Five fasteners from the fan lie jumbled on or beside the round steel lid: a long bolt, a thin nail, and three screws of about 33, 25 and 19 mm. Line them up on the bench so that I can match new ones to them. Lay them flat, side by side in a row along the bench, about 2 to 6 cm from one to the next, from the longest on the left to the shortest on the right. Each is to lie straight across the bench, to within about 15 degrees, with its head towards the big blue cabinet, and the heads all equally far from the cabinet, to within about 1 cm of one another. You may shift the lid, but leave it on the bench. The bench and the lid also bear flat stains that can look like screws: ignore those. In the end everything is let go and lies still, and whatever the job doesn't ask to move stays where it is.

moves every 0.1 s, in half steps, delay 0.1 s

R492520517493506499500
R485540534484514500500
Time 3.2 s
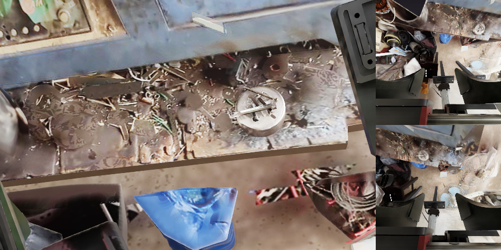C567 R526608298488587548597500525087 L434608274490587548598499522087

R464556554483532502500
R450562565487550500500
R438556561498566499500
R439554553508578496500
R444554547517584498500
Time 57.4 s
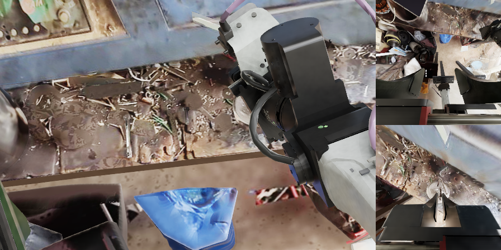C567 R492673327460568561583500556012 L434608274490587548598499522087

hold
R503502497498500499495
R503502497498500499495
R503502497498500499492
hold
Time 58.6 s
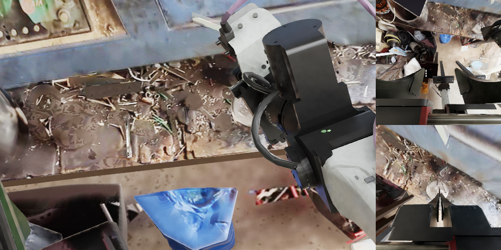C567 R492667327459565564583498556003 L434608274490587548598499522087

R460452480511518509498
R433478461500532510498
R396486460492548509498
R386484475490566510498
R393488511493582505498
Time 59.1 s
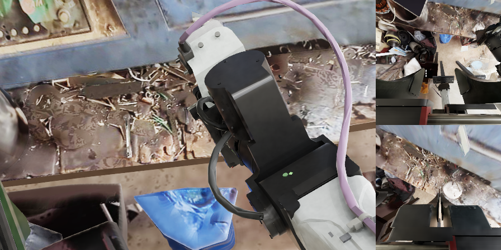C567 R475664316463565566588502547003 L434608274490587548598499522087

R401500546499592502498
R438530558502584501498
R466550558506570499498
R500548541505550497498
R506534531504532495498
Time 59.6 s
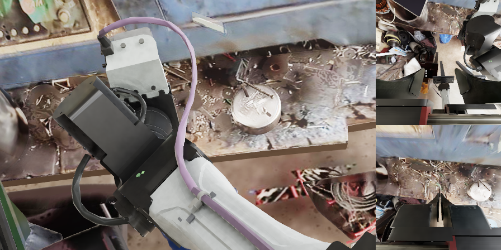C567 R458670322489567573599503512003 L434608274490587548598499522087

R508516522505520497498
R501508521505514497498
R492510522506510499498
R487512523506506502498
R487506523506506502498
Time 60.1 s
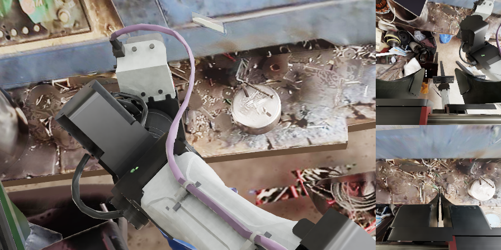C567 R460674322494568573600501508003 L434608274490587548598499522087

R485500524507506503498
R485496524507506503498
R485496524509506505498
R484496523509506505498
R485494524509506505498
R487496523507506503498
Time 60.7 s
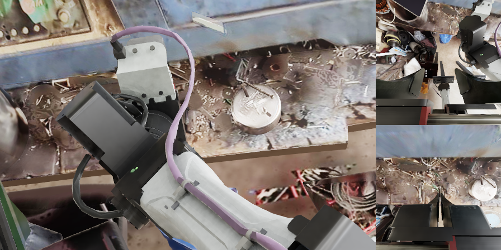C567 R460675322494568573600501508003 L434608274490587548598499522087

R487496523507506503498
R487496523507506503498
R487496523507506503498
R487496523507506503498
R488494521507506503498
R492492517507504503498
R497490510506504502498
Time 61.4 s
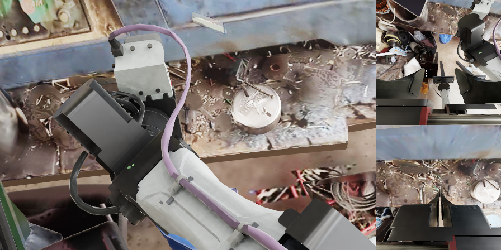C567 R458675324494567574600502507003 L434608274490587548598499522087

R499492507
R501494506
R499494504
R499494504
R499496504
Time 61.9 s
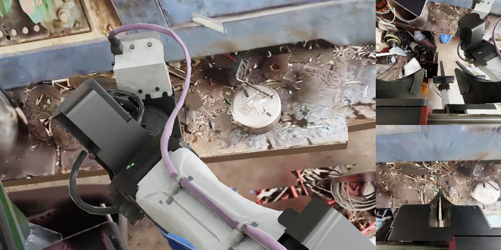C567 R458675324494567574600502506003 L434608274490587548598499522087

R499496504
R497496503
R497496503
R497496503
R497496503
R497496503
R500502503
R502508504
R503510503
R506514499498500499498
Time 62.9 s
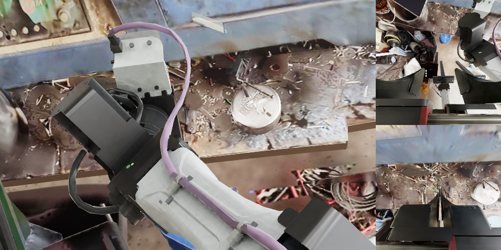C567 R458674325494566575600503505003 L434608274490587548598499522087

R507516498
R508518496495500496498
R509522495495500496498
R509522495495500496498
R509520495
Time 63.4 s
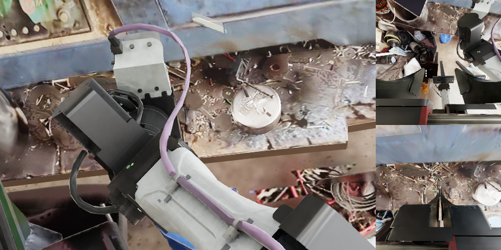C567 R458676325494566575600502505003 L434608274490587548598499522087

R509520495
R509520495495500496498
R511524493494500495498
R509524492494500495498
R509524492494500495498
